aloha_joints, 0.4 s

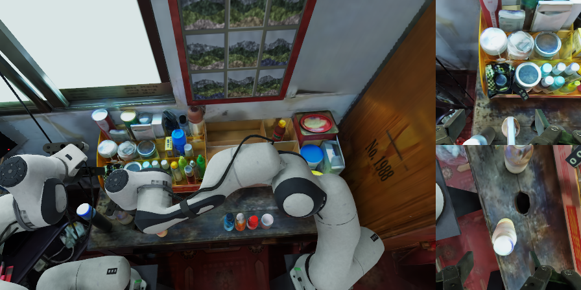R joints 30 40 55 -89 -35 110 15, 216 258 226, 3 0 -100, 97 -23 3, 74. L joints 5 -64 5 -163 1 124 7, 344 442 387, 45 -1 -89, 1 -100 1, 88. Camera -93 -8 1179, 55 -2 -83, -7 -100 -2
[0.084, -1.124, 0.090, -2.844, 0.019, 2.170, 0.124, 1.00, 0.516, 0.690, 0.960, -1.559, -0.616, 1.921, 0.254, 0.84]

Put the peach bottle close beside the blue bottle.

[0.084, -1.124, 0.090, -2.844, 0.019, 2.170, 0.124, 1.00, 0.526, 0.735, 0.943, -1.546, -0.609, 1.914, 0.273, 0.84]
